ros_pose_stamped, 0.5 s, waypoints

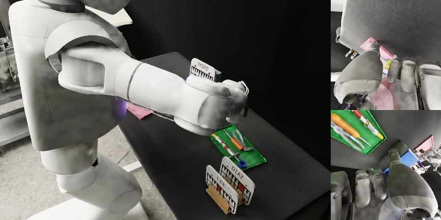R 506 -216 128, 1 18 -98, -100 2 0, 77, tips -62 -49 201, -60 -140 200, -30 -74 98, -9 -79 96, 11 -86 85. L 271 303 12, 6 -41 -91, 98 20 -2, 62, tips -59 58 199, -57 133 200, -25 80 101, -5 81 94, 14 86 83. Camera -126 -782 819, 40 66 -63, 86 -52 0
right_pose: {position: {x: 0.5063, y: -0.2158, z: 0.1284}, orientation: {x: -0.698, y: 0.710, z: 0.061, w: 0.065}}
right_gripper: {position: 0.0774}
right_thumb: {thumb_x: -0.0619, thumb_y: -0.0486, thumb_z: 0.2007}
right_index: {index_x: -0.0596, index_y: -0.1402, index_z: 0.1997}
right_middle: {middle_x: -0.0300, middle_y: -0.0740, middle_z: 0.0981}
right_ring: {ring_x: -0.0089, ring_y: -0.0794, ring_z: 0.0958}
right_little: {little_x: 0.0110, little_y: -0.0862, little_z: 0.0846}
left_pose: {position: {x: 0.2707, y: 0.3026, z: 0.0118}, orientation: {x: 0.614, y: 0.760, z: -0.144, w: 0.159}}
left_gripper: {position: 0.0623}
left_thumb: {thumb_x: -0.0592, thumb_y: 0.0578, thumb_z: 0.1992}
left_index: {index_x: -0.0571, index_y: 0.1334, index_z: 0.2001}
left_middle: {middle_x: -0.0251, middle_y: 0.0798, middle_z: 0.1010}
left_ring: {ring_x: -0.0046, ring_y: 0.0814, ring_z: 0.0937}
left_little: {little_x: 0.0136, little_y: 0.0861, little_z: 0.0832}

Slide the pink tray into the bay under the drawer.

right_pose: {position: {x: 0.5061, y: -0.2155, z: 0.1284}, orientation: {x: -0.698, y: 0.711, z: 0.061, w: 0.065}}
right_gripper: {position: 0.0799}
right_thumb: {thumb_x: -0.0619, thumb_y: -0.0488, thumb_z: 0.2007}
right_index: {index_x: -0.0595, index_y: -0.1399, index_z: 0.1997}
right_ring: {ring_x: -0.0090, ring_y: -0.0795, ring_z: 0.0957}
left_pose: {position: {x: 0.2725, y: 0.2976, z: 0.0128}, orientation: {x: 0.624, y: 0.751, z: -0.146, w: 0.158}}
left_gripper: {position: 0.0649}
left_thumb: {thumb_x: -0.0590, thumb_y: 0.0584, thumb_z: 0.1992}
